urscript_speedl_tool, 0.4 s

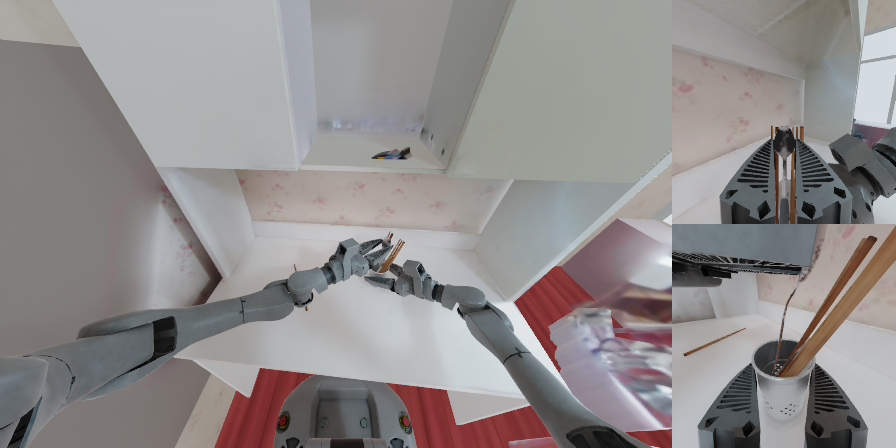R 157 643 491, -68 37 63, 68 0 73, 100. L 171 494 489, 82 8 57, 57 -1 -82, 36. Base. Camera 699, -1 62 78, 100 1 0

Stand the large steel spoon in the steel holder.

speedl(in_tool([0.000, 0.000, 0.000, 0.00, 0.00, 0.00]), a=5) # right
rq_move(52) # right
speedl(in_tool([-0.045, 0.003, 0.000, -0.01, 0.00, 0.00]), a=5) # left
rq_move(193) # left
set_base([0.000, 0.000, 0.000])
